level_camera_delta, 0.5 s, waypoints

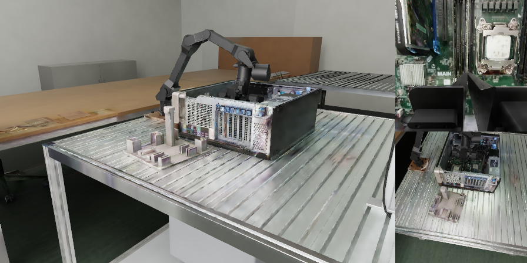R 168 304 1190, -13 98 -17, -78 0 63, 0. Camera 373, 0 30 95, 100 0 0

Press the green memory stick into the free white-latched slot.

R500504501500501500500
